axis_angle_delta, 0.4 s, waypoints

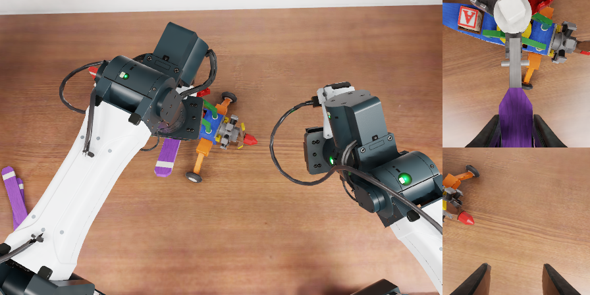R 292 -154 245, 60 10 -79, 15 -99 -1, 39. L 319 94 255, 28 -4 -96, -17 -99 -1, 25. Camera 24 20 904, 36 0 -93, -3 -100 -1

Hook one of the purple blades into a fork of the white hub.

right position: 0.0 0.0 0.0; gripper: 4.0
left position: 0.1 0.0 -0.5; rotation: 0.14 0.93 0.33 1.1; gripper: 0.0
